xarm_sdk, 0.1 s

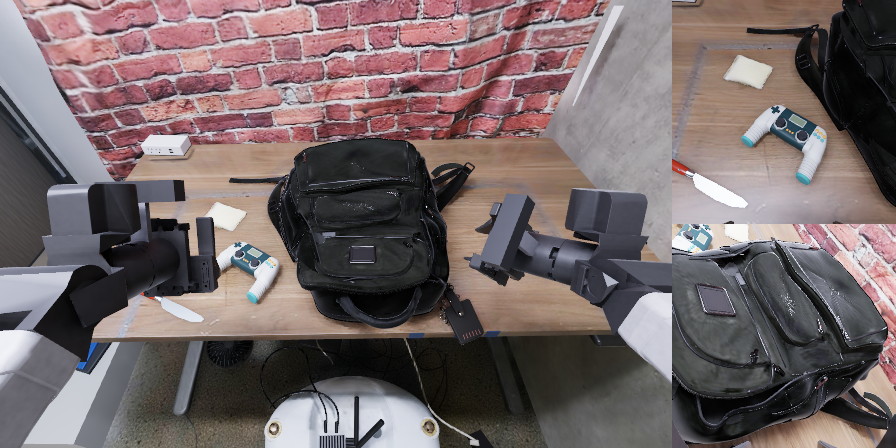R 391 -223 203, 71 54 -46, 70 -43 56, 51. L 338 247 225, 76 -1 -65, -1 -100 1, 74. Camera 51 24 632, 69 -1 -73, -3 -100 -2
right.set_servo_cartesian([390.6, -223.3, 203.0, 129.4, -43.0, 97.9])
right.set_gripper_position(588)
left.set_servo_cartesian([337.9, 247.2, 224.7, 179.4, -49.5, -0.3])
left.set_gripper_position(845)

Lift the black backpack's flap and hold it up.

right.set_servo_cartesian([397.9, -215.5, 189.9, 126.9, -36.5, 112.6])
right.set_gripper_position(589)
